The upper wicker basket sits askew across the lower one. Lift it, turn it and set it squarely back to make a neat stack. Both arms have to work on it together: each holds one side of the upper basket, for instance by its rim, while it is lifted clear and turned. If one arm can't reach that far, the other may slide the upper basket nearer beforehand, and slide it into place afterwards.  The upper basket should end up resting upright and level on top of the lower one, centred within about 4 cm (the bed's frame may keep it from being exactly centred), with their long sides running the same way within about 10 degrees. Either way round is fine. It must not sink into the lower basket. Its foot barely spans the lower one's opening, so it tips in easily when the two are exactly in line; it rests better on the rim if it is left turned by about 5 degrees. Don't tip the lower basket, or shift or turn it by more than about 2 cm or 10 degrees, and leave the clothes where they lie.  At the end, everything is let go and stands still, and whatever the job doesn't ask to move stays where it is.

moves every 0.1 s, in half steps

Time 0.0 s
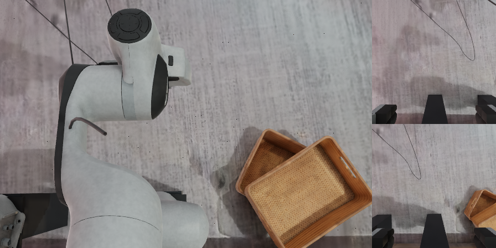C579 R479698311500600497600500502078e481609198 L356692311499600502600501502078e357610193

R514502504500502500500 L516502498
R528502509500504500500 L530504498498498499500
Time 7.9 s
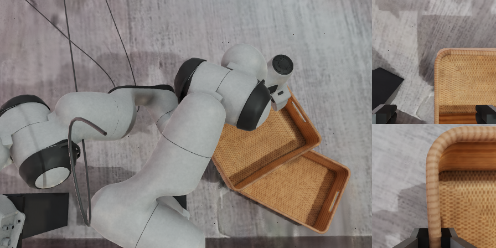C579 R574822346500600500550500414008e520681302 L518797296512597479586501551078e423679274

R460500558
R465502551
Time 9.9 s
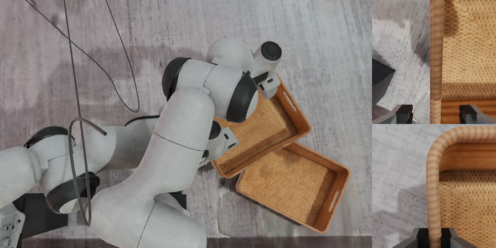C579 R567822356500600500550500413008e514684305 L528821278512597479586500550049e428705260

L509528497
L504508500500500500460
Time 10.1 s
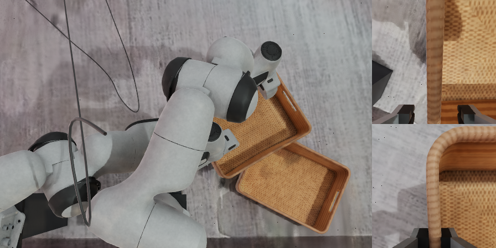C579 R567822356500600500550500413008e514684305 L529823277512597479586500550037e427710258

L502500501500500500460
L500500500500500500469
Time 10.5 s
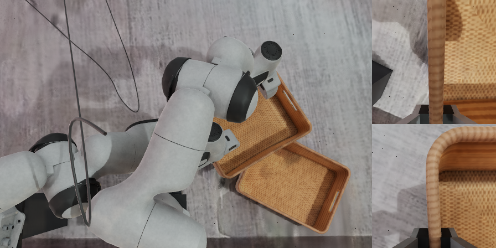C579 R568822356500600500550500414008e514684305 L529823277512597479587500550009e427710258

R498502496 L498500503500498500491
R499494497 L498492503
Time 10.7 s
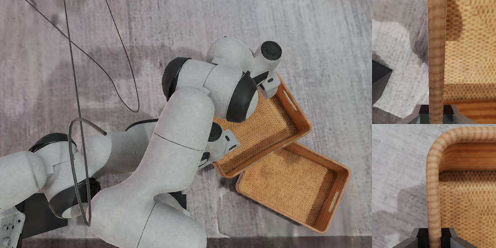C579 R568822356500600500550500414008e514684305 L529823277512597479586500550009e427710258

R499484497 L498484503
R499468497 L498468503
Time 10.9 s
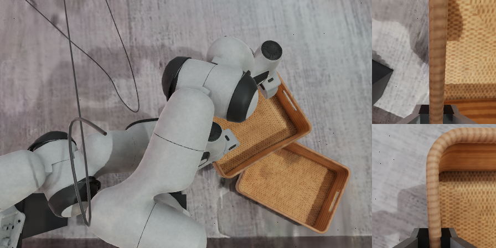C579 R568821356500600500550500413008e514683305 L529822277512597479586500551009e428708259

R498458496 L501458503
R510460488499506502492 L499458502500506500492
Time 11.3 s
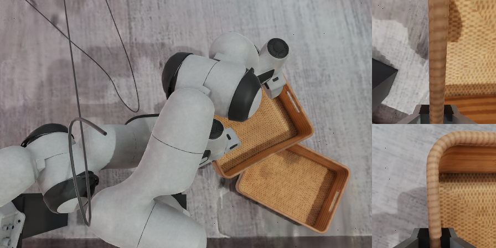C579 R572813354500600500545500411007e515676304 L528814277510597479589501545009e429698262

R565484447499530502493 L490482501498528499492e502476504
R572492432500534500493 L490490501499534497492e501486503
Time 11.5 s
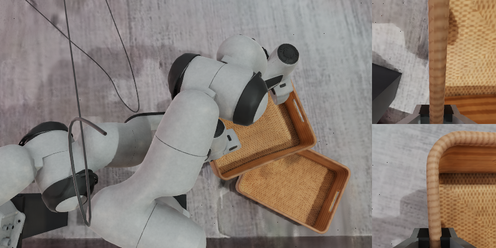C579 R579812348500600500534500406007e519675302 L527813277508597477594501534009e429697262

R570496429500534500493 L490494501499534497492
R564498423500536500493 L490496501500536500492
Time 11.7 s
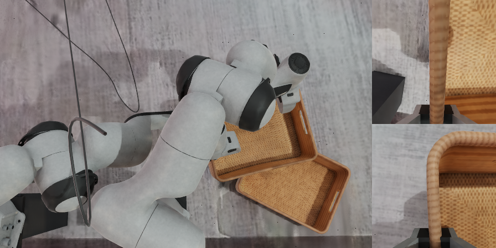C579 R587812340500600500521500402007e523675300 L525813277505597476598500521009e429696263

R562498419500536500492 L489494502500536500492
R557498413500536500492 L492494502500536500492
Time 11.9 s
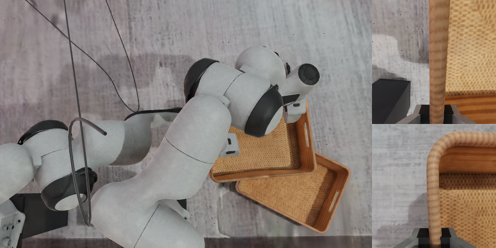C579 R593812331500600500507500400007e526675297 L523813277501597476600501508009e428696263

R550498408500534500492 L493496500500534500492
R543498404500534500492 L491496499500536500492
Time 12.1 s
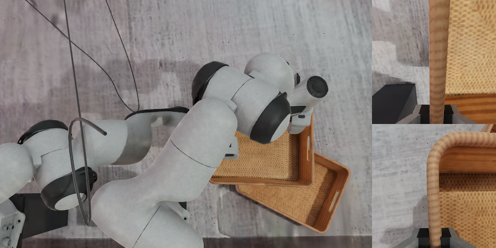C579 R598813321500600500494500400007e530674295 L522813277498597476600501494009e428696263

R539496404500534500492 L492496502499536497492
R529496407500532500492 L493496500499532497492
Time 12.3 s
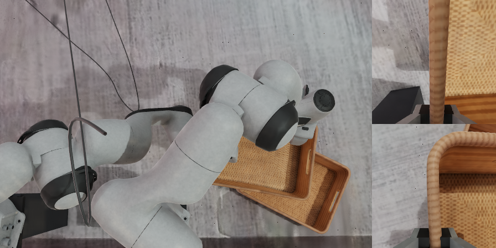C579 R601812313500600500484500401007e533673292 L521813277496597476599500484009e428696264

R520496413500530500492 L493496500498528499492
R510496440500520500492 L494498498500520500492
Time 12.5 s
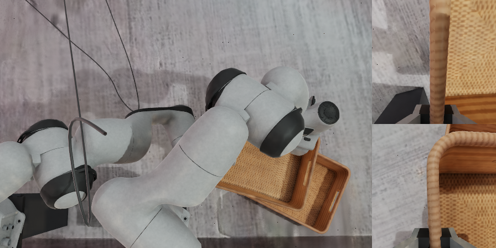C579 R604813302499600500472499404008e536672289 L520813277493597477596500472009e428696264

R506496458500514500492 L497496501500514500492
R501494487 L502496501500506500492
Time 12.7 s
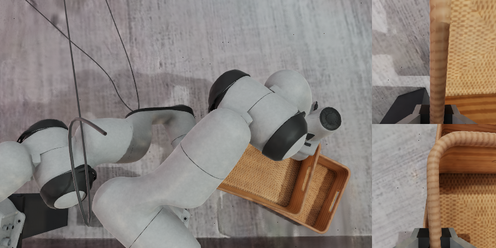C579 R605812299499600500468499405008e537671288 L520813277492597477595500468009e428696264

R499496494 L502496501
R499496502 L503496499
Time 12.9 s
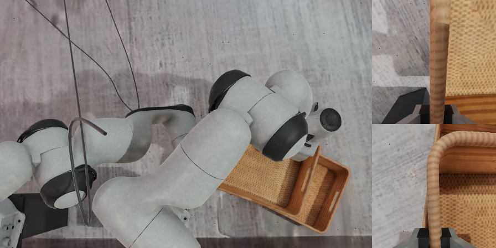C579 R605812299499600500467499405008e537671288 L519813277492597477595500468009e428696264

L503498499e504496493
L504498498e504496493
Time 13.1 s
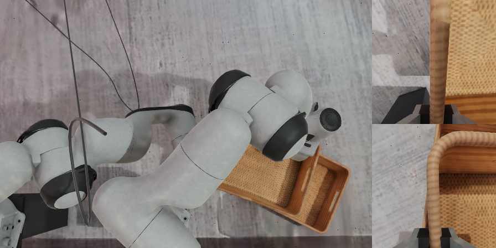C579 R605812299499600500467500405008e537671288 L519813277492597477595500468009e428696264

L503498499
hold
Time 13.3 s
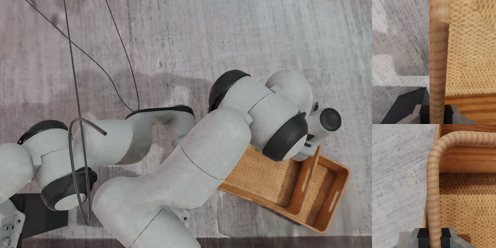C579 R605812299500600500468500405008e537671288 L520813277492597477595500468009e429696263

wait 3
R497512498498500499492 L500508500498500499492
R494522498494500498492 L498518499495500497492
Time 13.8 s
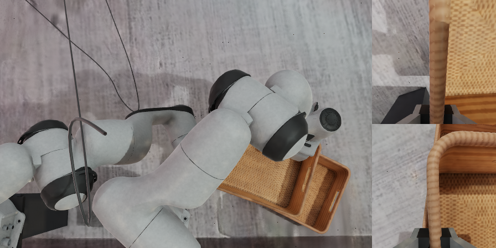C579 R604813299500600499467499405008e537672288 L519813277492597476595500468009e428696263

R494534498492500497492 L497530498492500497492
R496538500489500498492 L498534499491500496492
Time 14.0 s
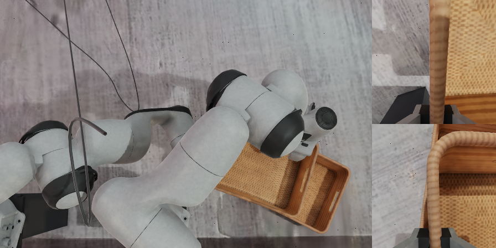C579 R604815299501600497468497405008e536674289 L519816277493596474595499468009e428698264

R497534498492500497492 L501528498492500497492
R498530496492500497492 L502522497492500497492
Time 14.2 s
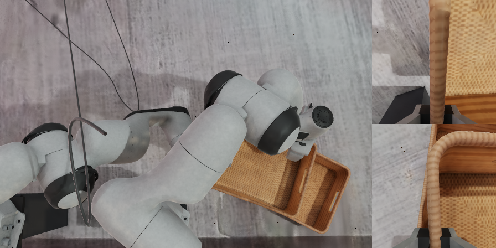C579 R603819298501600494467495406008e535677291 L518819276493595471595497468009e427703263

R498522499 L501514498
R499518502496500500492 L503510499497500498492
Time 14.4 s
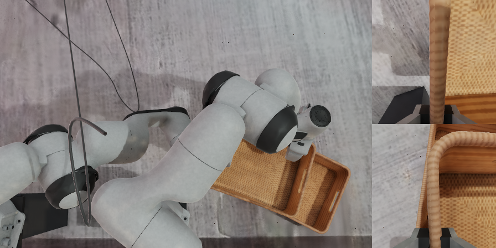C579 R603821298502600492467493406007e535680292 L518822276494595469595496468009e426705263

R500510500 L504502500498500499519
R503504499 L506498499498500499519
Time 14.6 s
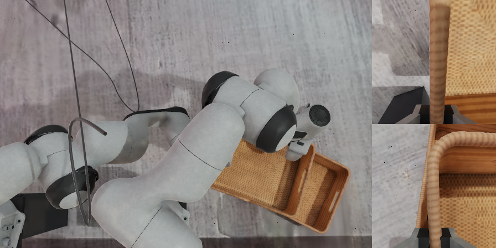C579 R603822298502600492467493406008e534681292 L518822277494595469595495468018e426706263

R500502500 L504498500498500499518
R502500504 L496504495
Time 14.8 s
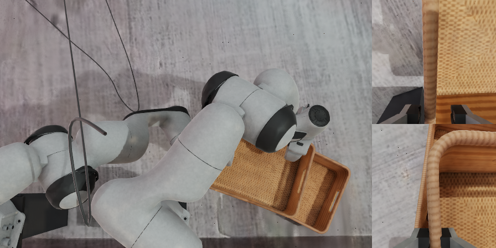C579 R602822298502600491467492406008e534681292 L519821277495595469595495469027e426706263

R503500502 L496506495
R505500503 L498504496
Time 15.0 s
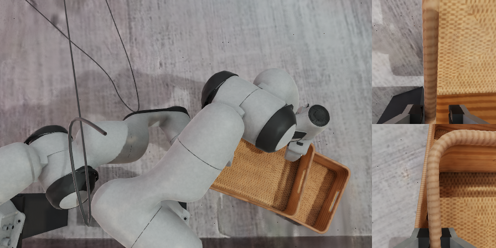C579 R602822298502600491467492406008e534681292 L519821277495595468595495468025e426706263

R506500502 L497502498
hold
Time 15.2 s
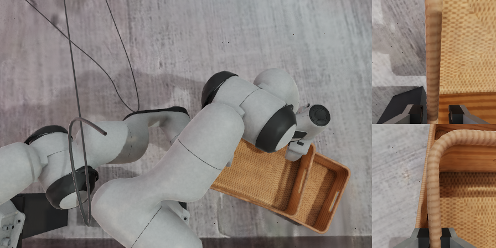C579 R603822298502600491467492406008e534681292 L518822276495595468595495468025e426706263

L499488502502500501533
L500474507502500501533
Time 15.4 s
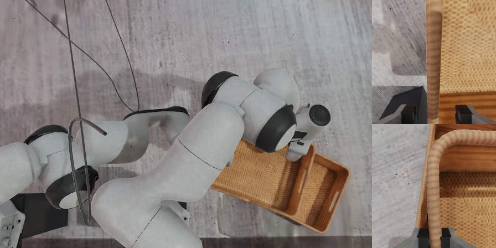C579 R603822298502600491467492406007e534681292 L519820276494595468595495468048e426705263

L499446516504500500540
L498432522504500500520e509416515
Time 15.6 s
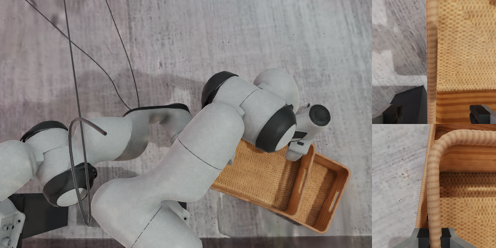C579 R603822298502600491467492406007e534681292 L519814279494595470595495468073e427699265

R508500495 L490424527506500502511e507408514
R516500489 L488426526
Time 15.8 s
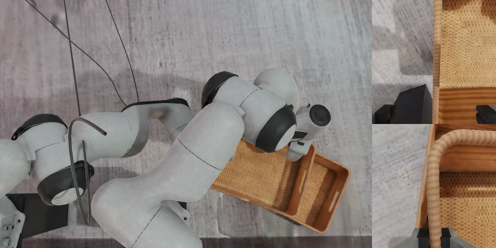C579 R604822298502600491467492406007e535681292 L519806281494596471595496468077e427690267

R536500478 L483430527505500503500
R549500468 L478432534
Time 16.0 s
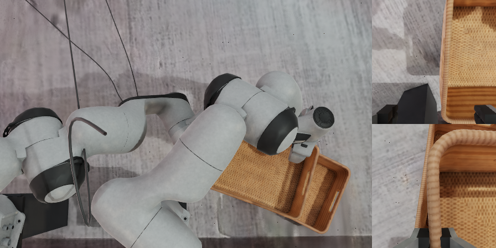C579 R606822296502600491467492406007e536682291 L518801284494596472595497468075e427684268

R562500464503498499492 L474432536506500502500
R563500462 L473432535506500502500
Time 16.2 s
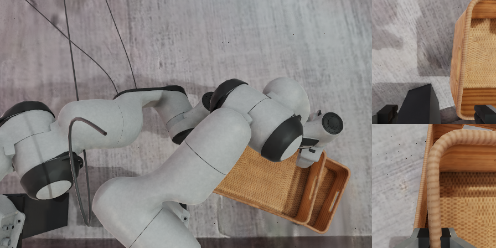C579 R614822291503600492468493406007e540684287 L515792288493596474595498468075e425675270

R563500465 L470440535
R564500468502500501493 L470444535504500500500
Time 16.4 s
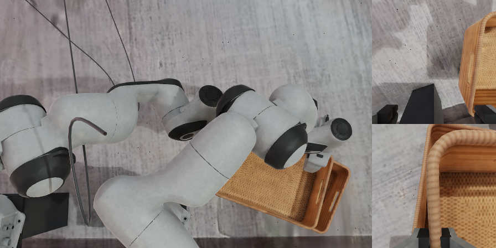C579 R620821287503600492468493406007e543686284 L513785292493597475595499468075e423669271

R566500471 L475462527
R568502472504500500493 L480474516
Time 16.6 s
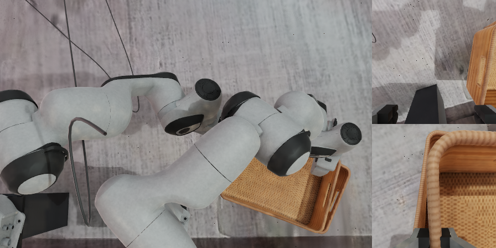C579 R625821285502600493467494406007e545688281 L510782295493597476595499468075e422665272

R569502478 L492492505
R569502485 L496500502
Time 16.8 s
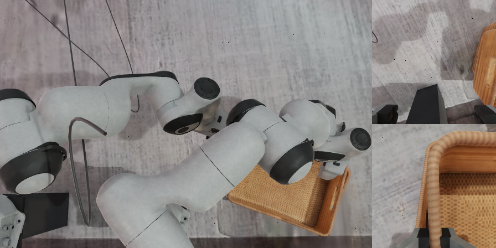C579 R632822282502600494467495406007e547691277 L510781295492597476595499468075e421664272

R565500502
R559500512503500499493
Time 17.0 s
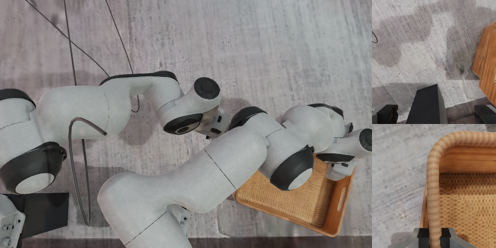C579 R640821282503600494468495405007e549696274 L510781295493597476595499468075e421664272

R547502519
R540502516
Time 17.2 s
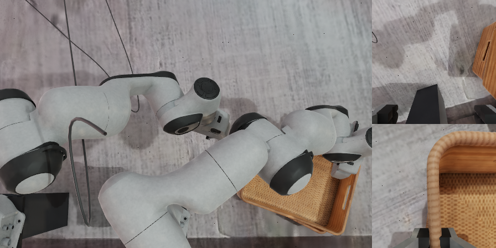C579 R644821284502600494468495405007e550701271 L510781295493597476595499468075e421664272

R526506515
R518510512504500500493
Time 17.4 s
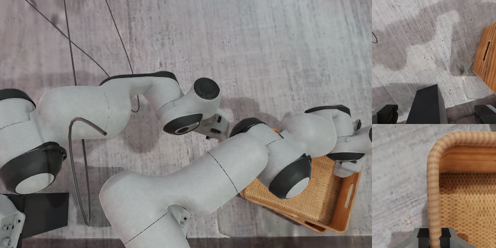C579 R646822285502600494468495405008e550704269 L510781295493597476595499468075e421664272

R510508507e508514481
R506502502
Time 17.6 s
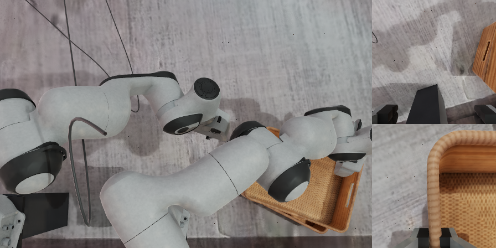C579 R647823285502600495468496405008e551706267 L510781295493597476595499468075e421664272

hold
hold
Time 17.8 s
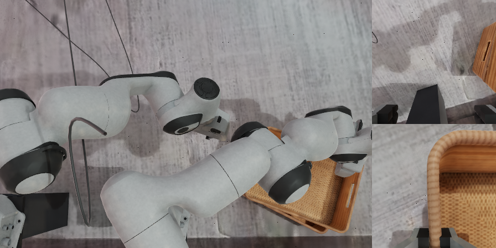C579 R647823285502600495468496405008e551706267 L510781295493597476595499468075e421664272

hold
hold
hold
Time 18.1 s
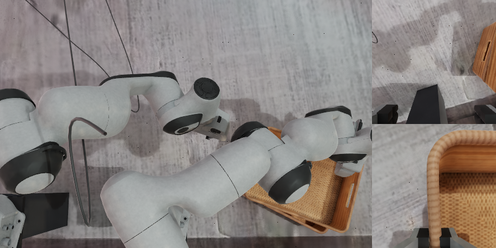C579 R647823285502600496468497405008e551705267 L510781295493597476595499468075e421664272

hold
hold
